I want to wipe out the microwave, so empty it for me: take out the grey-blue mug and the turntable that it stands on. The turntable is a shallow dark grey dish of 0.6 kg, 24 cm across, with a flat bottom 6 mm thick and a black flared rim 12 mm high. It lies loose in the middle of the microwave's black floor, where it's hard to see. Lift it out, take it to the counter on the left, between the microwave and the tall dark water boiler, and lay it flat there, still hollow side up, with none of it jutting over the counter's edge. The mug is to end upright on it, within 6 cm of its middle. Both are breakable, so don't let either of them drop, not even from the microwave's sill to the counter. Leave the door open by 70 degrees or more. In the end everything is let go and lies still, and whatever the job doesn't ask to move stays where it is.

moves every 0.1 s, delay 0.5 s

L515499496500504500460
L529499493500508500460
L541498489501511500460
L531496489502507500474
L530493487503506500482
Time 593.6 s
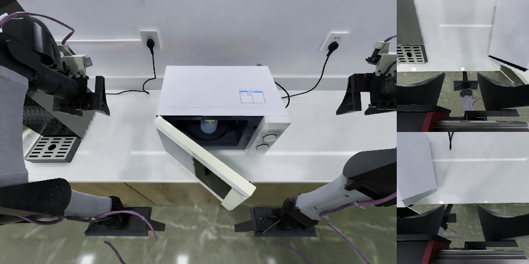C556 R620586329501586551600499499087 L413589330502588548600498500087

L533493487503506500495
L540494486502508499500
L528495489502505499500
L527496488501505499500
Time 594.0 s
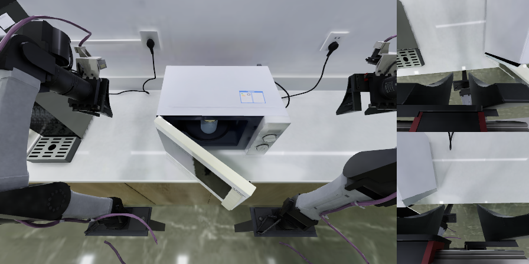C556 R620586329501586551600499499087 L423590329507588546599498489034

L531496487502506500500
L540495485502509499500
L528495489502505499500
L527494490502504499500
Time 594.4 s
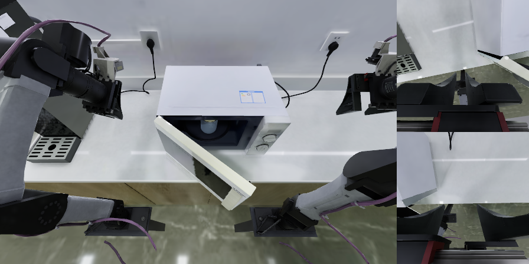C556 R620586329501586551600499499087 L435589326512588547598498478023

L531493490503506499500
L539492489503508499500
L528492494503505499500
L529492496503505499500
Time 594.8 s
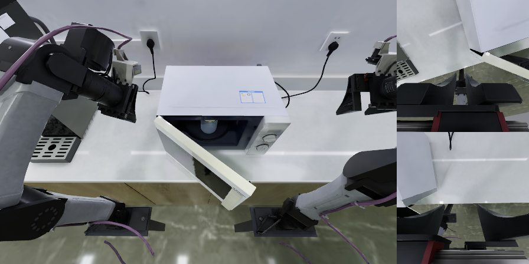C556 R620586329501586551600499499087 L447589323517588545594498467023

L533492495503506499500
L541491493503508498500
L530492496502505498500
L530492496503505498500
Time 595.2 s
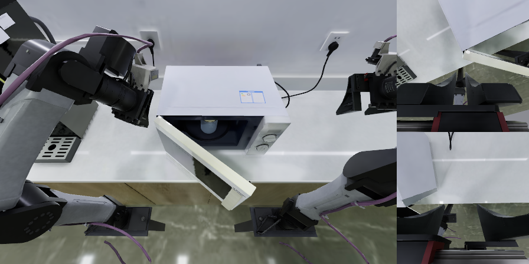C556 R620586329501586551600499499087 L458588319522588543590499457023

L534491494503506498500
L542491492503509498500
L531493495502506499500
L530494495502506499500
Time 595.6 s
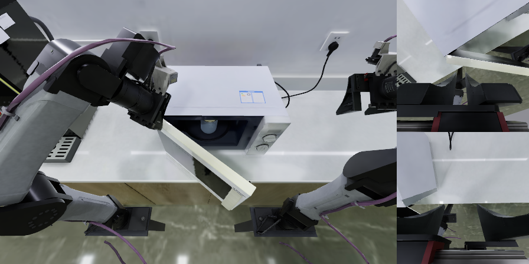C556 R620586329501586551600499499087 L469588316526587541586499448023

L534492494503507498500
L542491491503509498500
L531493494502507498500
L531497495502506498500
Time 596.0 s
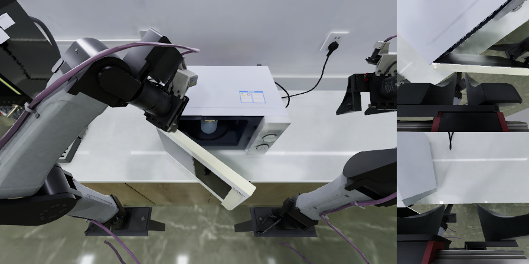C556 R620586329501586551600499499087 L480587314530587539580499440023

L534497495502507498500
L537498493502508498500
L530512497501506499500
L523525501501504499500
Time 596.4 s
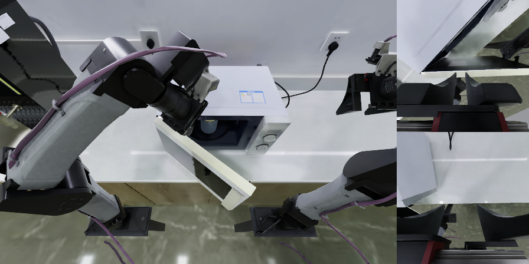C556 R620586329501586551600499499087 L492587311534587536573500432023

L515535503
L505537499
L493520488
L486505479502502497500
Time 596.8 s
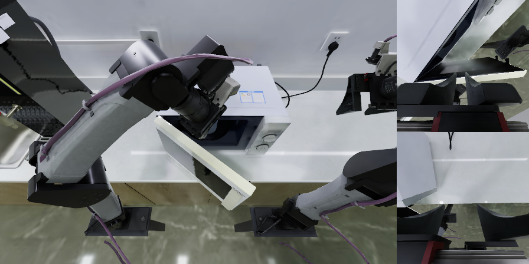C556 R620586329501586551600499499087 L503588310537586534567500426023

L481493471503502496500
L478490466503501496500
L475491464502500497500
L473492465501499497500
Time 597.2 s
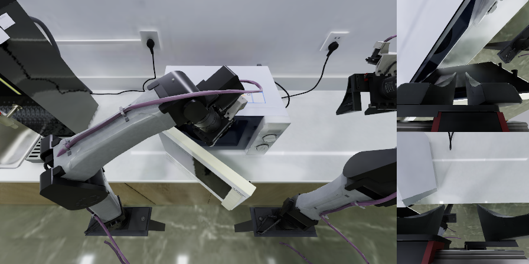C556 R620586329501586551600499499087 L509603312536588532566501425023

L478493474501498497500
L474495475501497497500
L470496475501497498500
L471497478
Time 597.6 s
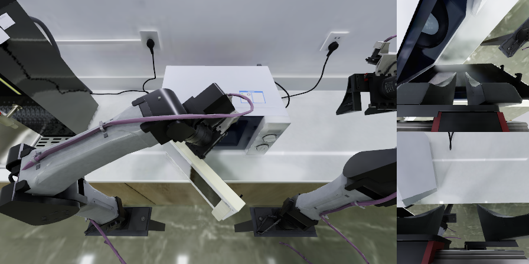C556 R620586329501586551600499499087 L503605302537587532564501423023

L469496479
L467497481
L468498483
L469498486
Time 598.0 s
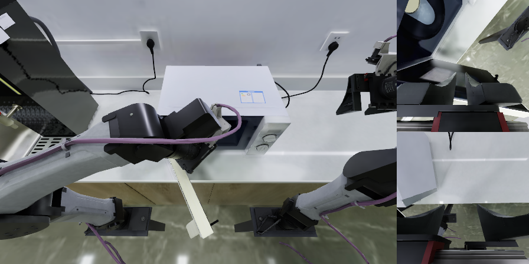C556 R620586329501586551600499499087 L495603293539586533563501423023

L476499491
L481499494
L491500498502500500500
L500501501504501501500
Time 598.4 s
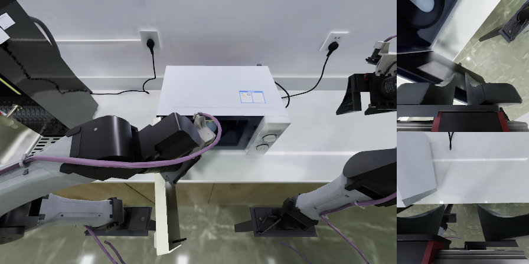C556 R620586329501586551600499499087 L485603286539586534564501423023

L516504507509504504500
L529507513514508506500
L527507513513507506500
L525507518516508507500
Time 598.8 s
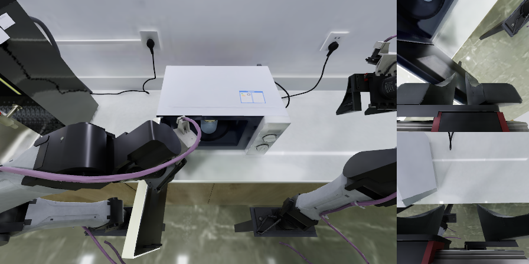C556 R620586329501586551600499499087 L478602283539586534564501424023

L526505522518510508500
L525510527520511512500
L520514531520512516500
L513514534519513517500
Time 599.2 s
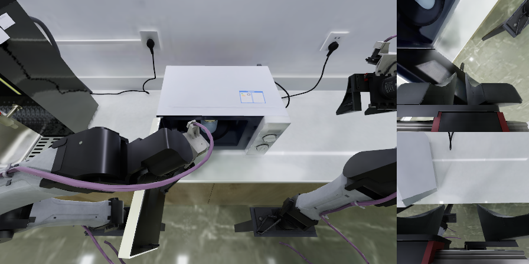C556 R620586329501586551600499499087 L484605284538585537560508421023

L507516536519513519500
L504520537518513521500
L502521539518512522500
L502521539518512522500
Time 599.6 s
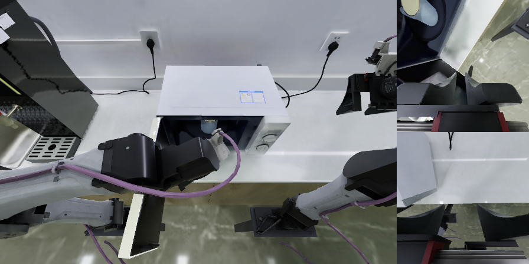C556 R620586329501586551600499499087 L493609290534582547551525418023

L501520539518512523500
L500520539517512523500
L500520539517511524500
L500521538516511523500
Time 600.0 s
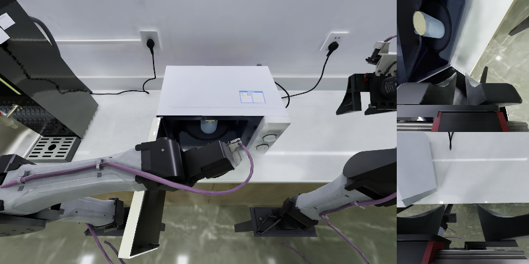C556 R620586329501586551600499499087 L497615300528578556534546418023

L500521536516510522500
L496513525511507517500
L495512522508505514500
L498511522506503509500
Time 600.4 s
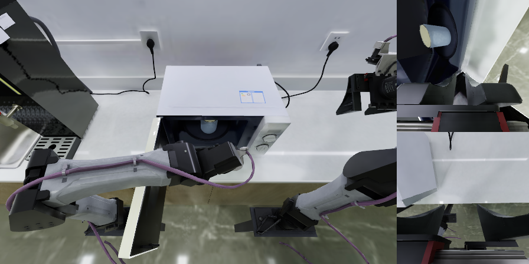C556 R620586329501586551600499499087 L500623311521573565514563424023

L499514522505502508500
L496513515503502507500
L496511512502501505500
L497509511502500503500
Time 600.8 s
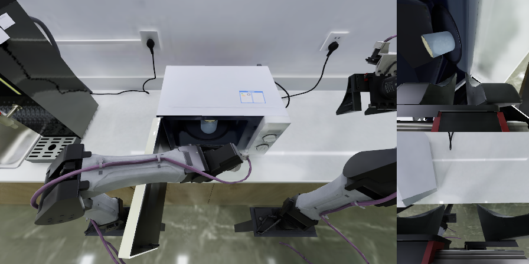C556 R620586329501586551600499499087 L502629320515568572495573432023

L498510511501500503500
L498512510500500503500
L498511509
L499511509
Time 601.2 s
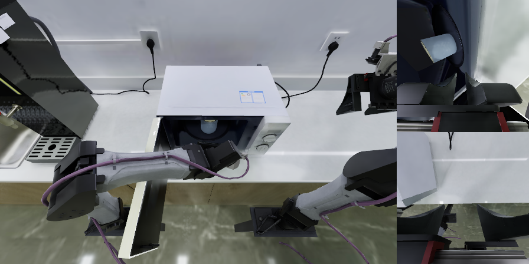C556 R620586329501586551600499499087 L502633325514565574490576435023

L499511508
L499511506
L499509504
L499508502
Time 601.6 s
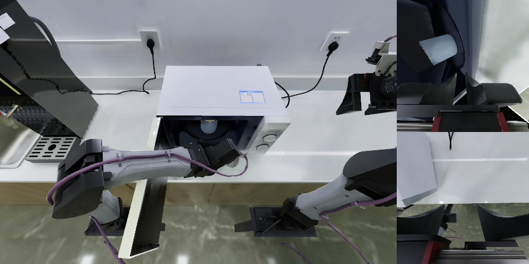C556 R620586329501586551600499499087 L502634328513565575489576436023

L499506502
L499506502
L499506502
L499506501
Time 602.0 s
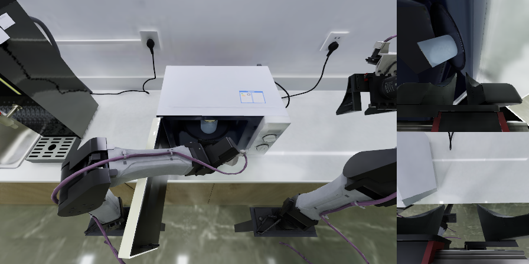C556 R620586329501586551600499499087 L502636330513564576489577437023

L499506501
L499505501
L500505501
L500504501
L500504501
L500504501
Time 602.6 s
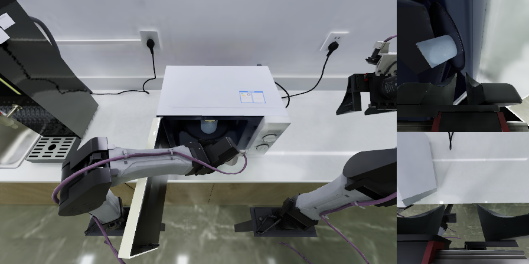C556 R620587329501586551600499499087 L502636331513565575488576437023

L500504501
L500504501
L500504501
L500504501
L499503501
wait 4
L501502502
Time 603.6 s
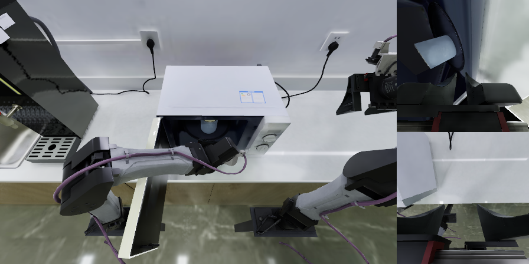C556 R620587329501586551600499499087 L502637331512565575488576436023

L501504505
L501505506
L501506506
L502505506
L502505506
L502505507
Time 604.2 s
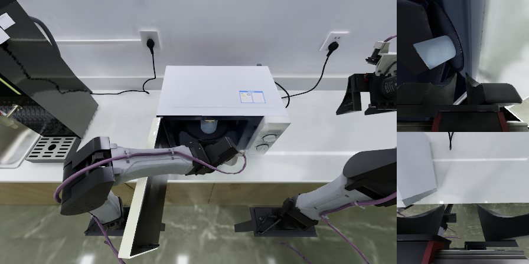C556 R620587329501586551600499499087 L502638331513565575488576436023

L502505507
L502504505501500501500
L502503505
L503503505
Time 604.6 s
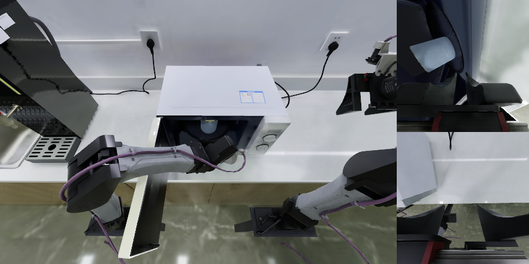C556 R620587329501586551600499499087 L502640333512565575488576436023

L502502506
L502502507
L503502507
L503501506
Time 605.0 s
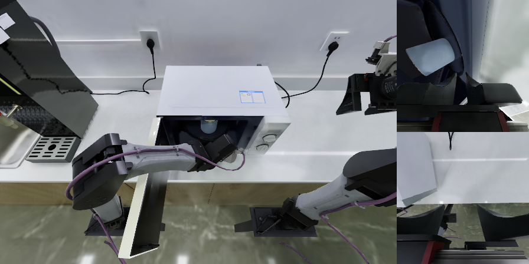C556 R620587329501586551600499499087 L503642335512565575488576436023

L503502506
L504501507
L504501507
L504502507
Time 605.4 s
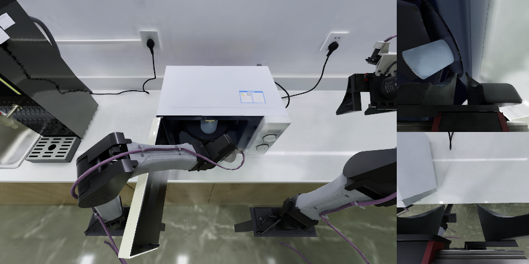C556 R620587329501586551600499499087 L503644337511565575487576436023

L505504507
L505504506
L505506507
L500500500500500500500
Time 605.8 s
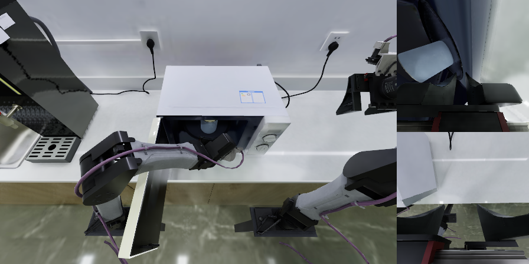C556 R620587329501586551600499499087 L503645339511565575487576436023

L500500500
hold
hold
L500502499500500500478
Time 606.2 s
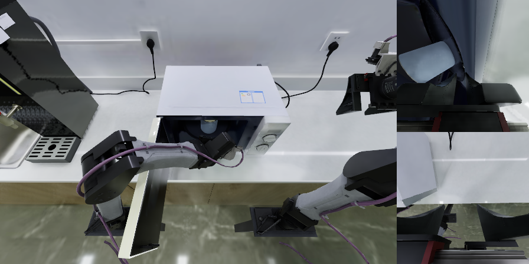C556 R620587329501586551600499499087 L503645340511564576487577438022

L500502499500500500478
R487500493504496501500 L501498501501499499491
R473500486507492502500 L501497501501499499495
R463496480511489503500 L501498501501499499495
R458488479515487502500 L501498501501499499495
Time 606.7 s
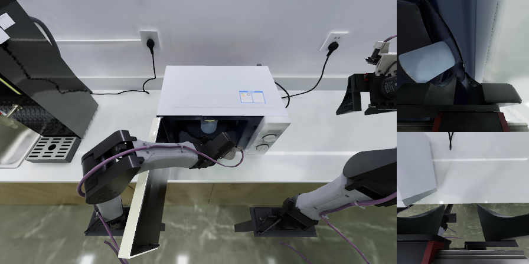C556 R620587329501586551600499499087 L503646340511564576487577437016

R456488480516486503500 L501499501
R457492482514485503500 L500499501
R458494483514485504500 L500499497
R458495483514485504500 L500499493
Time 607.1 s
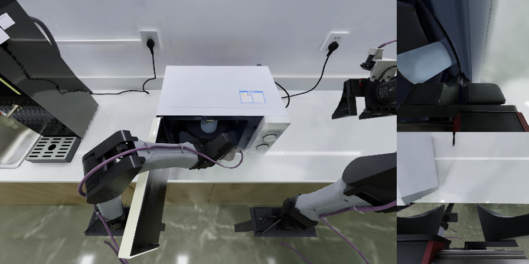C556 R616590327497586551600502502087 L503647340511565575486576437005

R458494483515485504500 L501499490
R457494484514485504500 L500499486
R457495485514485504500 L499499482
R457498487512485504500 L499499478
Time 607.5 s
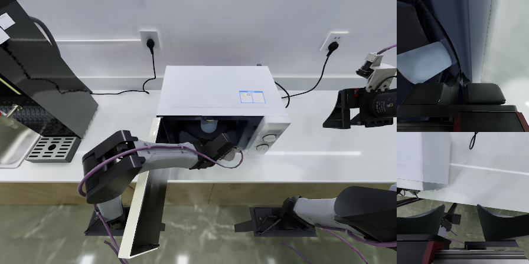C556 R603588318488579560599504515087 L503647340511565576486576437005

R455500489510485503500 L499499472
R453502491508485502500 L499498468500499499496
R453504490506487503500 L501497465
R455508490503490504500 L502497465
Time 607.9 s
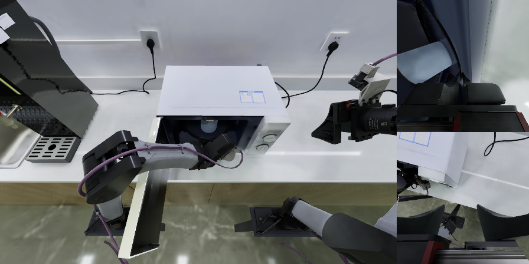C556 R590588311476571567596505528087 L503647339511564576487577437005

R458512491500493503500 L502497465499500497496
R460513492498495503500 L502497466499500497496
R476512495495501502500 L503497473499500497496
R479513496495503501500 L503497473498500496496
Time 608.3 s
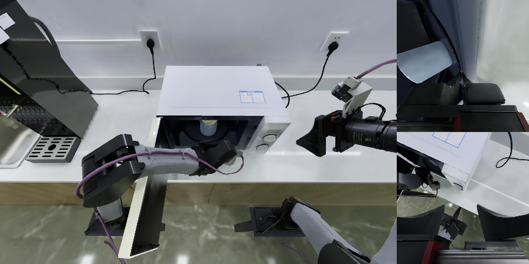C556 R576589307464563569589501546087 L502647334509562578488578439005

R475512498497501500500 L502497471498500497496
R468514496498499500500 L504496467498500496496
R480510498498503500500 L504496472498501496496
R480510499498503500500 L505496473499501495496
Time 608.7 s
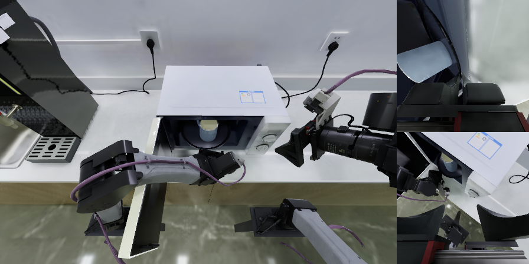C556 R560591304450559564579499562087 L502647326507561579488579440005

R475510501500501500500 L504496471498501496496
R466513500500498500500 L504496467498501496496
R477512501498500499500 L506496472498501495496
R478514503498501499500 L507495472498500494496
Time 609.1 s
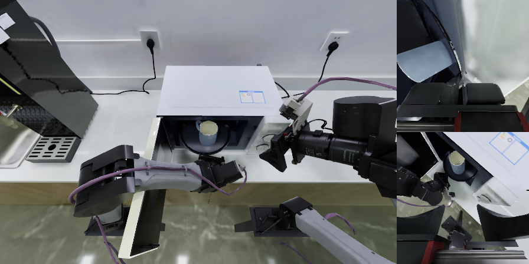C556 R549595302445561557572501569087 L502647320506560579489579440005

R473515503500499499500 L506495470498500495496
R469516501500497499500 L508495467498500494496
R474522503 L510495468498500494496
R479523506 L511495472498500493496
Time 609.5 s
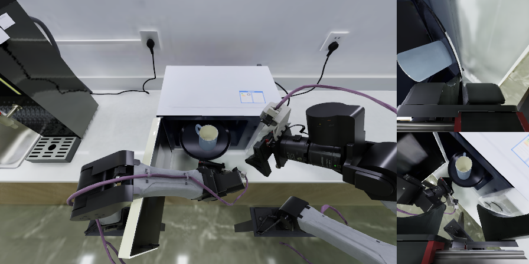C556 R539599300441561553567501574087 L502647314505560580489580441005

R484523506500502500500 L512495475498500493496
R491514504 L512495481498500494496
R494511503 L512495484499501495496
R493510504 L512495486499501495496
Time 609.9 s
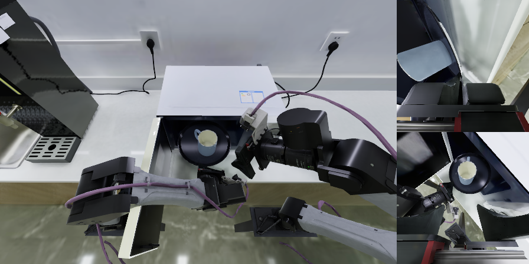C556 R529604300439562549563500578087 L501647307504559580489580441005

R493512504 L511495486499501496496
R494511503 L512495486499501496496
R495509502 L512495486498501496496
R495507502 L512495487498502496496
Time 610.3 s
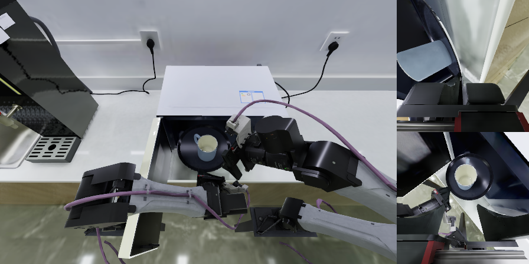C556 R523611302440564548562500578087 L501647302504560580491580441005

R495507502 L512495487498502495496
R495508503 L511495487498502496496
R496506503 L511495487498502496496
R497504502 L511495488498502496496
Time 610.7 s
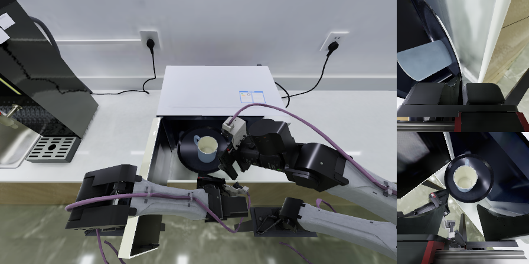C556 R521615303440564548562500578087 L501647300504560580491580441005

R498501501 L511495489498502496496
L511495489498502496496
L511495489498502496496
L511495489498502496496
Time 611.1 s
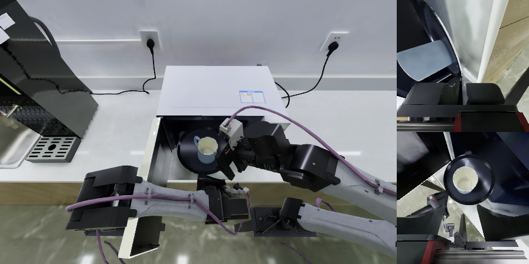C556 R520617303440564548562500578087 L501647299504560580491580441005

L511495490498502496496
L511495490498502496496
L511495492498501496496
L510495493498501497496
L510495493499501497496
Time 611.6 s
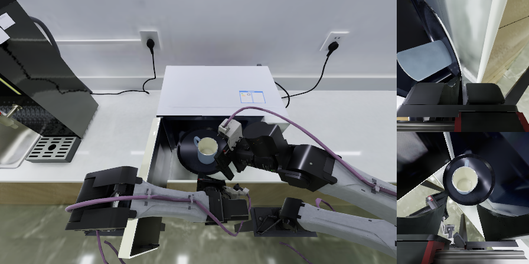C556 R519618303440564548563500578087 L501647299504560580491580441005

L510495494499502497496
L509495494499502497496
L509495494499502497496
L509495494499502497496
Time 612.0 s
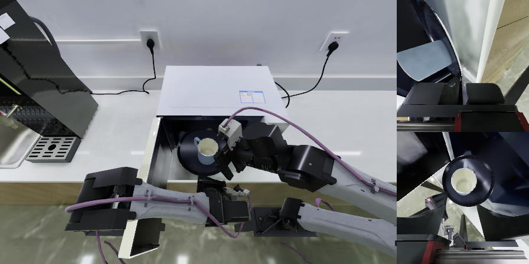C556 R519618304440563549563500577087 L501647298504560580491580441005

L509495494499502497496
L509495494499502497496
L509495495499501497496
L508495496499501497496
L505496499
L503496501
L502496501
